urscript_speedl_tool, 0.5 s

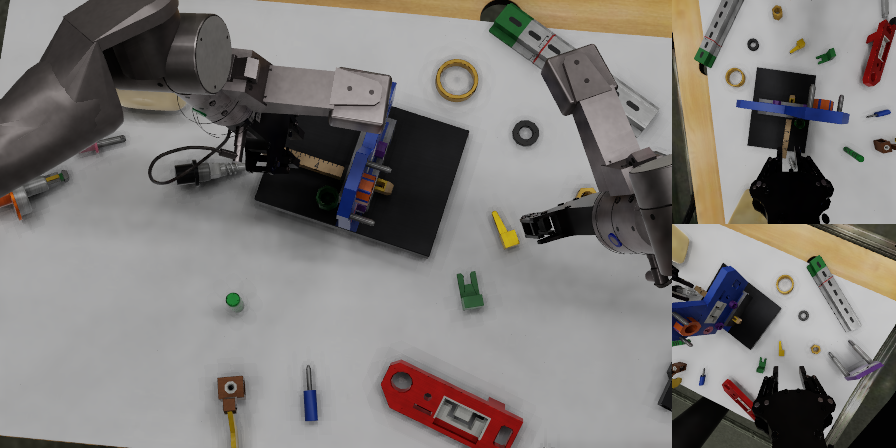R 209 976 211, -19 96 18, 94 12 32, 37. L -45 999 286, 32 94 -6, -15 -1 -99, 21. Camera 1087, 0 98 20, 100 0 0

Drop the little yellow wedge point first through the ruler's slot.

speedl(in_tool([-0.024, -0.022, 0.118, -0.22, -0.44, -0.05]), a=5) # right
rq_move(117) # right
speedl(in_tool([-0.079, 0.020, -0.103, 0.17, 0.31, -0.65]), a=5) # left
rq_move(173) # left
